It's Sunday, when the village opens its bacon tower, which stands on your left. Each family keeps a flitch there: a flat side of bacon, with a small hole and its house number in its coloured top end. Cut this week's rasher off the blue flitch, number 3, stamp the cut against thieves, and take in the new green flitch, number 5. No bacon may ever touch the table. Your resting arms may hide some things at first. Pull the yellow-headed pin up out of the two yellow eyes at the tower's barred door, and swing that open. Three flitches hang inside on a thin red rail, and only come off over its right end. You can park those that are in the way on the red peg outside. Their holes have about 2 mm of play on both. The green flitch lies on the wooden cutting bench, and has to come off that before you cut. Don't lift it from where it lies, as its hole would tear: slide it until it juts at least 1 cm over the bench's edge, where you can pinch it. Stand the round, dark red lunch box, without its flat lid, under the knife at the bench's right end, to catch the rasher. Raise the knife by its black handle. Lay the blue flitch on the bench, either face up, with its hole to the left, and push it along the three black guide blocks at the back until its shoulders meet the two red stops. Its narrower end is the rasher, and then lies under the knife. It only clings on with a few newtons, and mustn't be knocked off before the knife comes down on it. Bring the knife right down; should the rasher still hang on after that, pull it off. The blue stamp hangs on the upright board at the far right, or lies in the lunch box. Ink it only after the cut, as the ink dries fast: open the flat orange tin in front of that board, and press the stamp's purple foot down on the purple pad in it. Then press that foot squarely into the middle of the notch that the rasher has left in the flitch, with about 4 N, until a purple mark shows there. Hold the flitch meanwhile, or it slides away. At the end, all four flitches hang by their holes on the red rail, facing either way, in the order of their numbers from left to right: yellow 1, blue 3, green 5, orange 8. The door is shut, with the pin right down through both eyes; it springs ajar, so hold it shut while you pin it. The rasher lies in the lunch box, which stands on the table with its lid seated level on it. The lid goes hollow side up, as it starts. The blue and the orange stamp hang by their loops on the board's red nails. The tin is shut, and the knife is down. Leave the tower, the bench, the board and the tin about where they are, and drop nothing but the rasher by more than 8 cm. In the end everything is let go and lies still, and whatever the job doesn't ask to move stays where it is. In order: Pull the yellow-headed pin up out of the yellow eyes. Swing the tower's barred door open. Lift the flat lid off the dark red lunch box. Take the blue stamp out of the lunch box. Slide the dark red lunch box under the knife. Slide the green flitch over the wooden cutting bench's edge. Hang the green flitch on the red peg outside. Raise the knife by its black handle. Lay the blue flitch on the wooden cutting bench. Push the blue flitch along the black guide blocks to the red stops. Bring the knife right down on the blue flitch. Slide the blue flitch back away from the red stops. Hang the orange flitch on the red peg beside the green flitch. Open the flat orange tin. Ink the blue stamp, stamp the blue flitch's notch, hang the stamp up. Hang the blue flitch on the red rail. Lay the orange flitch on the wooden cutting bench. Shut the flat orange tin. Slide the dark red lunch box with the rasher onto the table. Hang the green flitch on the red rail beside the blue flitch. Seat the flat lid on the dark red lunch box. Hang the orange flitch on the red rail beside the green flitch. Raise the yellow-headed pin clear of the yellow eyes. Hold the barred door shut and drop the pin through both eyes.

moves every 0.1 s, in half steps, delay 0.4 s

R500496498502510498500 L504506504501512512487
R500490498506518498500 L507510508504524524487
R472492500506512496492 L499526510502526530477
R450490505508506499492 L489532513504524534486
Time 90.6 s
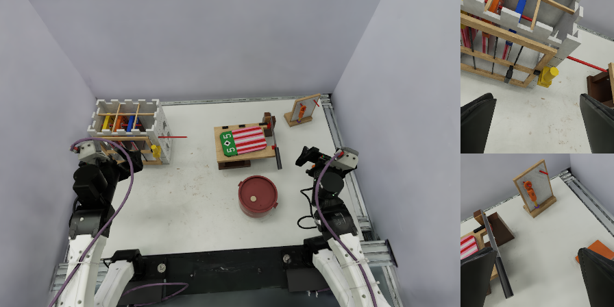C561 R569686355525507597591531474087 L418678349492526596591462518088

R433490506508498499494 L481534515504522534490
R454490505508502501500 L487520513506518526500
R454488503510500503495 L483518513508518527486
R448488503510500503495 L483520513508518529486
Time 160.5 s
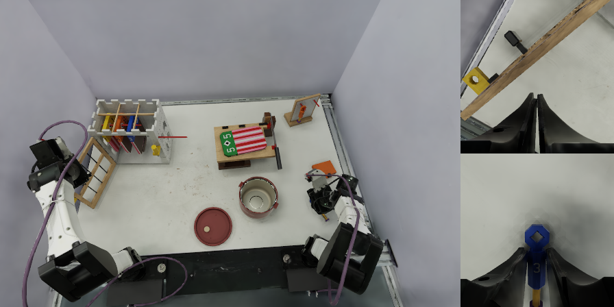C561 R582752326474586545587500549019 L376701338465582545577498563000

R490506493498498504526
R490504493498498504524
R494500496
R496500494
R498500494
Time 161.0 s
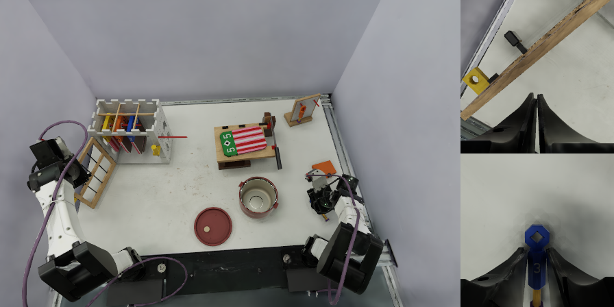C561 R582753326473585545587501550041 L376701338465582545577498563000

R498500494
R491494481492502503500
R484488469486502507500
R484464469486502507500
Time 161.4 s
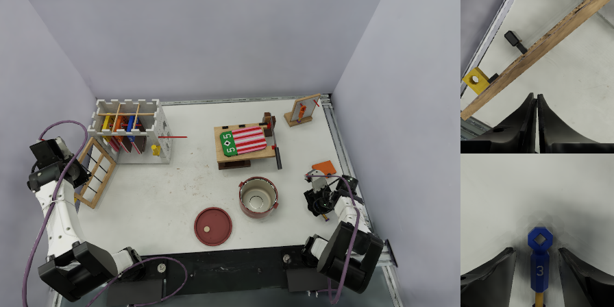C561 R581753326472585545587502550043 L376701338465582545577498563000

R488442473488502505500
R495414488492502503500
R502394502
R507388514502514496500
R505390520502526494500
R490406525503540492500
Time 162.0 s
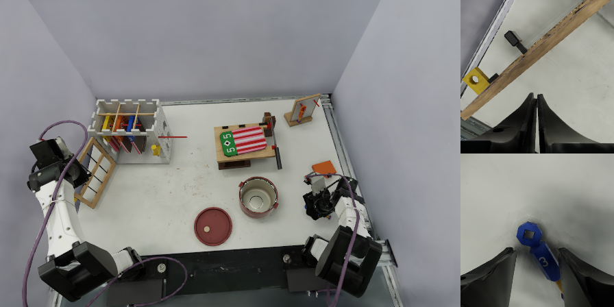C561 R578748320468587537586510550043 L376701338465582545577498563000

R482418531501550488500
R464434528499558488496
R454440527499566488500
R446442529503570488494
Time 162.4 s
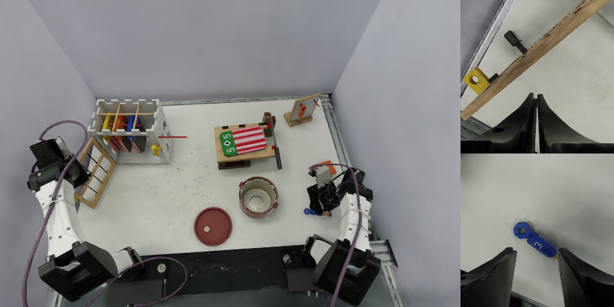C561 R577734323471587540589510545043 L376701338465582545577498563000

R444442530505576488500
R460446533509570491500
R460446537512566493500
R455450539512562495500
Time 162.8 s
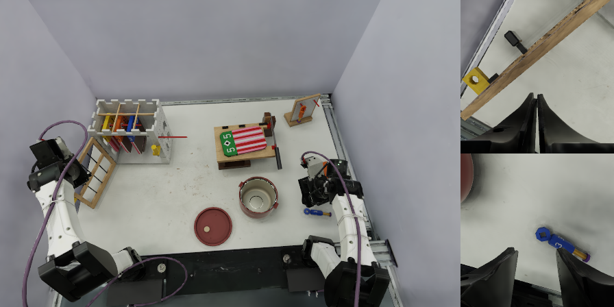C561 R566728324480590538595508530039 L376701338465582545577498563000

R439448540514556495500
R455452539516544495500
R457462547520530499500
R461470552524518502500
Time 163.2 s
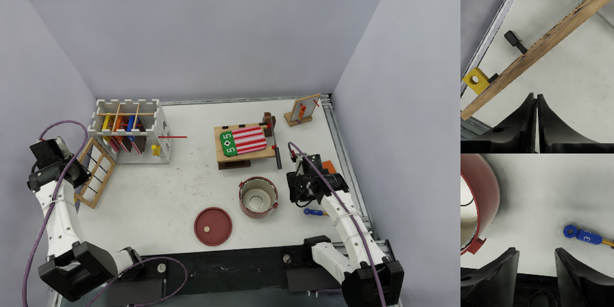C561 R555724325492592538599506509037 L376701338465582545577498563000

R452472557526508502500
R446468563530502504500
R454464567532504506500
R472468556528506504500
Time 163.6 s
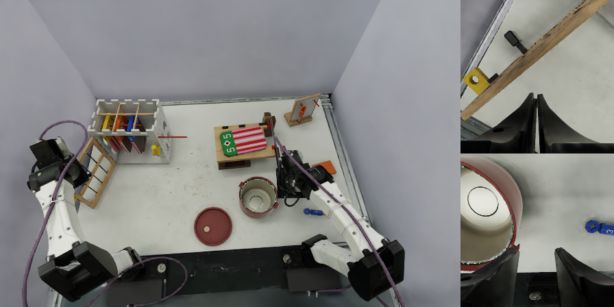C561 R546723327497593537600504499037 L376701338465582545577498563000

R485474545524508502500
R494480538520508499500
R496484534518508499500
R500488530516508497500
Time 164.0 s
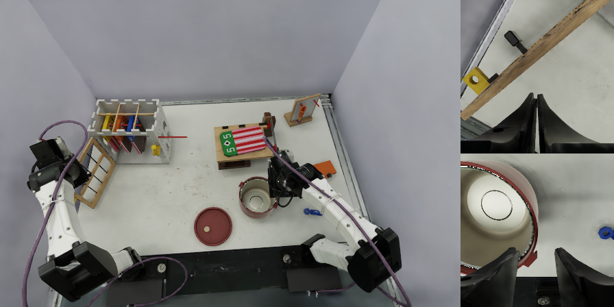C561 R539724329494592538600505503037 L376701338465582545577498563000

R500494526516506497500
R503498522514506495500
R503496522514506495500
R502490528516508497500
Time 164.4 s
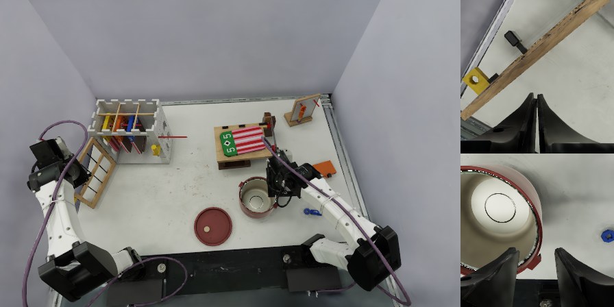C561 R539724329494592538600505503037 L376701338465582545577498563000

R500486530516508497500
R502486530516508497500
R502484532516508497500
R502484530518508497500
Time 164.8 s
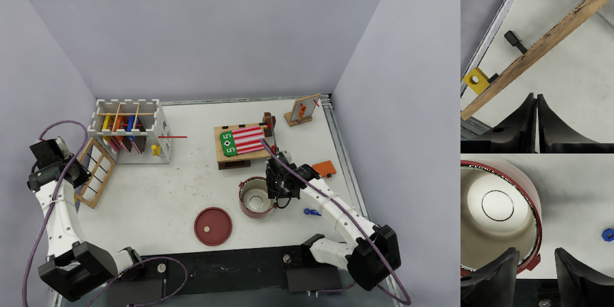C561 R539726328495593537600504504037 L376701338465582545577498563000

R500484528516508499500
R498486524514506499500
R499488516510504501500
R497490510506502500500
R498492506
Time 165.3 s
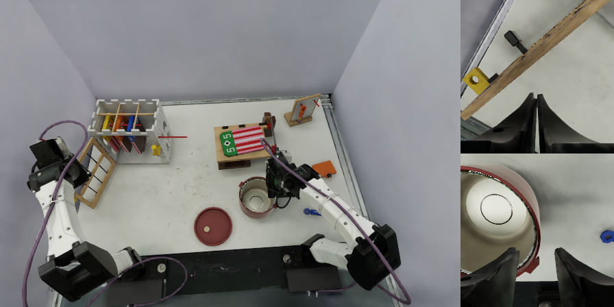C561 R539726330497591540600503502037 L376701338465582546577498563000

R498492502
R498492502
R498492502
R498494500
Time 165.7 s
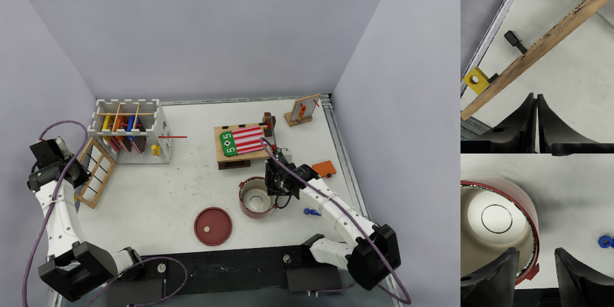C561 R540726332499590544600502500037 L376701338465582546577498563000

hold
hold
hold
hold
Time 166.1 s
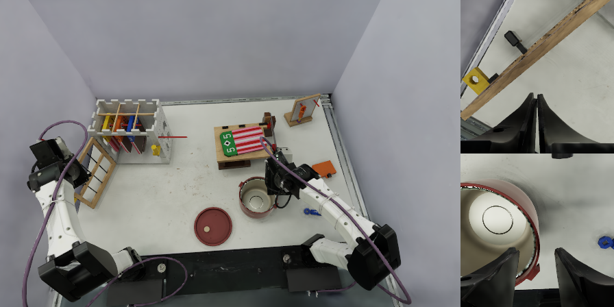C561 R539725332498590544600502500037 L376701338465582546577498563000

R498502502502498502500
R494506506504498504500
R496518506
R496532504
R500546498
R502552494
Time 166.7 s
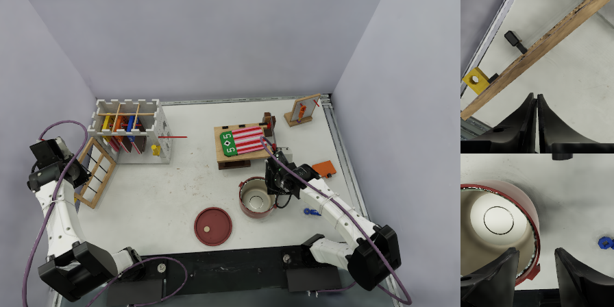C561 R539724333498589545600503500037 L376701338465582546577498563000

R507548490494498498500
R507544486494498498500
R507536488494498498463
R507530488494498498463
